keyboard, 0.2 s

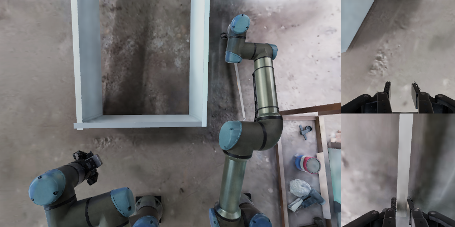R 413 963 538, 24 91 35, -94 31 -15, 19. L -282 773 -154, 0 100 -1, 51 0 -86, 37. Camera 993, 6 100 8, 100 -6 0

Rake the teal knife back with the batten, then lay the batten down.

R> a1 r23 s10 j1 x19 L> x1
